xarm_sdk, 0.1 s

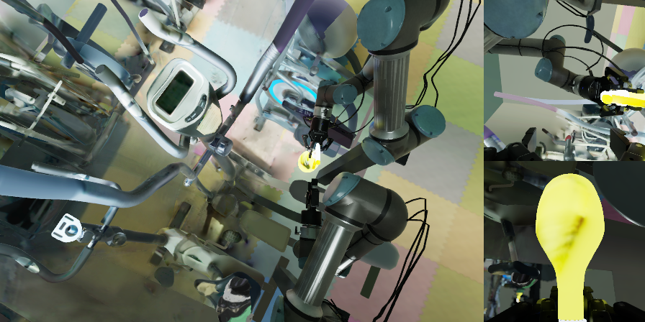R 251 -210 914, -29 86 -42, -95 -32 0, 30. L 236 -70 1049, 36 -93 1, -9 -5 -99, 84. Camera 410 191 2052, 10 -20 -97, -89 -45 0
right.set_servo_cartesian([250.8, -209.6, 914.2, -179.9, 65.1, -71.4])
right.set_gripper_position(292)
left.set_servo_cartesian([236.1, -69.8, 1049.0, -89.2, -5.9, -159.1])
left.set_gripper_position(810)

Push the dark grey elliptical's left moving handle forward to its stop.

right.set_gripper_position(4)
left.set_servo_cartesian([277.0, -30.0, 1097.2, -89.2, -4.4, -154.7])
left.set_gripper_position(717)
